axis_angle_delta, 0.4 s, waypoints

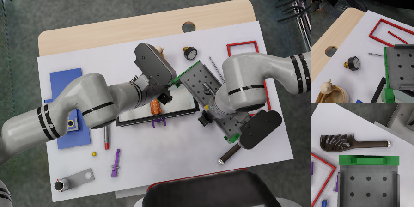R 238 -130 206, 0 -1 -100, -50 87 -1, 3. L 334 -23 216, 24 -44 -87, -87 -49 1, 7. Camera 155 35 984, 18 -3 -98, -17 -98 0

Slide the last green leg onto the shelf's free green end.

right position: -0.1 0.1 0.0; rotation: 0.59 0.38 0.71 0.2; gripper: 0.0
left position: 0.4 -0.4 0.3; rotation: -0.68 -0.05 -0.73 1.6; gripper: 0.0
